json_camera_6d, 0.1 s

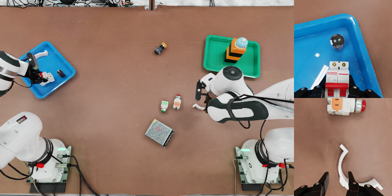R 318 43 1021, 1 35 94, 16 -92 35, 40. L -588 -117 1090, 30 21 93, 45 83 -33, 38. Camera 1037, -1 -36 -93
{"right": {"position": [0.318, 0.043, 1.021], "rotation": [-0.987, -0.144, 0.064, 0.158, -0.924, 0.348], "gripper": 0.040}, "left": {"position": [-0.588, -0.117, 1.090], "rotation": [0.837, -0.524, -0.157, 0.455, 0.827, -0.331], "gripper": 0.038}}

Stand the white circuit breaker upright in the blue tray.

{"right": {"position": [0.317, 0.043, 1.021], "rotation": [-0.988, -0.141, 0.063, 0.154, -0.925, 0.349], "gripper": 0.040}, "left": {"position": [-0.595, -0.108, 1.086], "rotation": [0.834, -0.536, -0.128, 0.478, 0.819, -0.317], "gripper": 0.001}}
